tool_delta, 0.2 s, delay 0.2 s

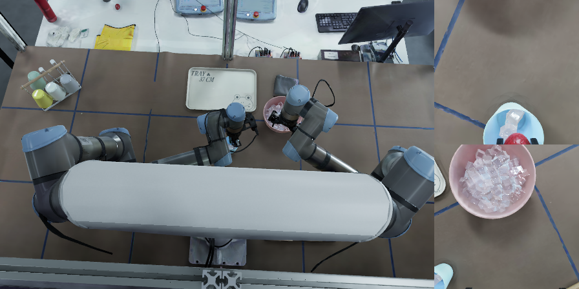R 298 1356 590, 0 100 0, 88 0 -48, 88. L 87 1512 603, 0 100 0, 36 0 -93, 30. Camera 1633, 1 93 36, 100 -1 0

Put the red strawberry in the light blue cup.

R500500500500500500501 L497498522500500500470
